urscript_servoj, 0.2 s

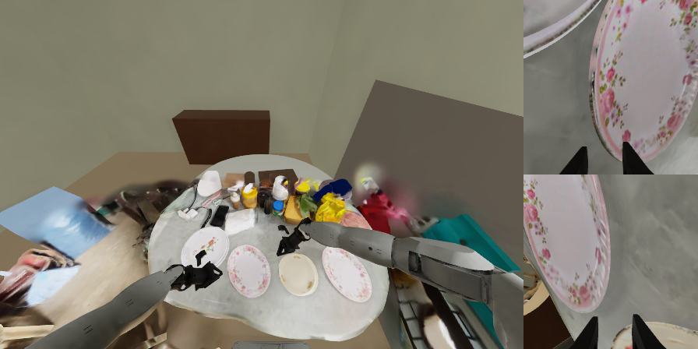R joints -53 -37 94 76 -102 -53 12, 474 -33 77, -30 63 -72, 30 -65 -70, 21. L joints -7 64 -36 -104 120 28 -17, 375 259 84, 25 -57 -78, 32 -72 62, 21. Torso joints -143. Base. Camera 155 59 880, 77 0 -64, 1 -100 0
servoj([-0.9190, -0.6428, 1.6344, 1.3204, -1.7789, -0.9189, 0.2182]) # right
rq_move(197) # right
servoj([-0.1159, 1.1119, -0.6351, -1.8211, 2.0969, 0.4930, -0.3023]) # left
rq_move(195) # left
set_torso([-0.143])
set_base([0.000, 0.000, 0.0000])

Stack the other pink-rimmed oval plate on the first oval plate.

servoj([-0.9224, -0.6010, 1.6502, 1.3033, -1.7993, -0.8933, 0.2056]) # right
rq_move(194) # right
servoj([-0.1398, 1.0842, -0.5964, -1.7932, 2.0712, 0.5097, -0.3002]) # left
rq_move(192) # left
set_base([0.000, 0.000, -0.0001])
